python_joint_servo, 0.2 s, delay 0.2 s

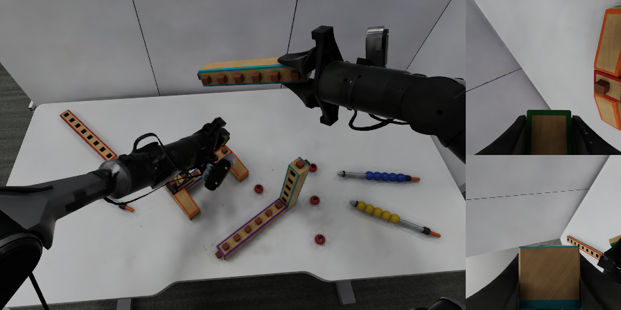R joints 25 75 -71 27 27 60, 358 -98 382, 73 56 -38, -31 -23 -92, 31. L joints -30 104 -59 31 -6 80, 400 24 150, 64 -50 -58, -26 57 -78, 31. Camera -3 8 704, 54 -2 -84, -5 -100 -1
right.servo_j([0.433, 1.309, -1.237, 0.472, 0.476, 1.046])
right.gripper.move(0.031)
left.servo_j([-0.526, 1.818, -1.025, 0.533, -0.100, 1.392])
left.gripper.move(0.031)

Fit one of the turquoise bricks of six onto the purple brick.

right.servo_j([0.366, 1.090, -1.095, 0.929, 0.631, 1.145])
right.gripper.move(0.000)
left.servo_j([-0.483, 1.925, -1.216, -0.239, 0.157, 1.384])
left.gripper.move(0.000)
